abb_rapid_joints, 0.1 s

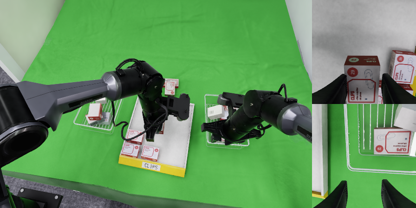R joints 17 98 -53 9 47 5, 278 -195 90, 1 16 -99, 8 -98 -16, 37. L joints -42 118 -88 -5 61 46, 293 0 103, 1 -12 -99, -100 -1 -1, 37. Camera 12 -38 689, 51 8 -85, 15 -99 0
T_ROB_R: MoveAbsJ [16.9,97.8,-53.1,8.9,46.8,5.3], vmax, fine, tool0;
T_ROB_R: g_MoveTo 37.3;
T_ROB_L: MoveAbsJ [-42.2,117.7,-87.7,-4.8,60.5,46.5], vmax, fine, tool0;
T_ROB_L: g_MoveTo 37.1;

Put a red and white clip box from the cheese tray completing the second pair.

T_ROB_R: MoveAbsJ [17.6,96.6,-52.7,0.5,43.8,11.7], vmax, fine, tool0;
T_ROB_R: g_MoveTo 37.0;
T_ROB_L: MoveAbsJ [-44.0,119.5,-87.6,-2.5,61.7,44.9], vmax, fine, tool0;
T_ROB_L: g_MoveTo 26.9;
